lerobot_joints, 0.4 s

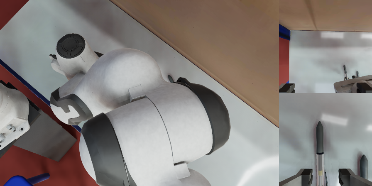R joints 44 33 19 -128 -23 157 114, 221 174 33, -2 1 -100, 21 -98 -1, 35. L joints 1 -38 1 -158 0 121 45, 335 319 312, 1 0 -100, 2 -100 0, 78. Camera 77 -161 1063, 21 17 -96, 64 -77 0
{"right_j1.pos": 43.9, "right_j2.pos": 32.7, "right_j3.pos": 18.7, "right_j4.pos": -127.8, "right_j5.pos": -23.2, "right_j6.pos": 157.1, "right_j7.pos": 113.8, "right_grip.pos": 44, "left_j1.pos": 1.0, "left_j2.pos": -37.8, "left_j3.pos": 0.7, "left_j4.pos": -158.2, "left_j5.pos": 0.2, "left_j6.pos": 121.1, "left_j7.pos": 45.0, "left_grip.pos": 100}

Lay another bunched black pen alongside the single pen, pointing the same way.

{"right_j1.pos": 46.7, "right_j2.pos": 36.5, "right_j3.pos": 16.1, "right_j4.pos": -124.3, "right_j5.pos": -25.5, "right_j6.pos": 157.5, "right_j7.pos": 115.0, "right_grip.pos": 46, "left_j1.pos": 1.0, "left_j2.pos": -37.8, "left_j3.pos": 0.7, "left_j4.pos": -158.2, "left_j5.pos": 0.2, "left_j6.pos": 121.1, "left_j7.pos": 45.0, "left_grip.pos": 100}
